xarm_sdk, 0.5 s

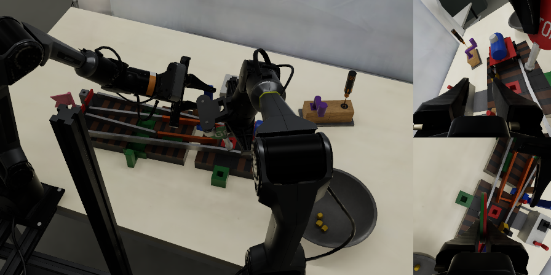R 260 -101 169, 14 27 -95, 81 52 26, 6. L 337 -15 161, 41 -84 -34, -82 -18 -55, 34. Camera -360 -317 960, 57 25 -78, 40 -92 0
right.set_servo_cartesian([259.8, -100.8, 168.6, 164.6, -8.2, 125.1])
right.set_gripper_position(50)
left.set_servo_cartesian([336.7, -14.8, 161.3, -122.1, -49.8, -128.5])
left.set_gripper_position(293)

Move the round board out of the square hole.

right.set_servo_cartesian([260.8, -100.5, 169.4, 164.6, -8.1, 125.2])
right.set_gripper_position(0)
left.set_servo_cartesian([288.6, -39.0, 140.7, -133.3, -57.4, -137.5])
left.set_gripper_position(295)
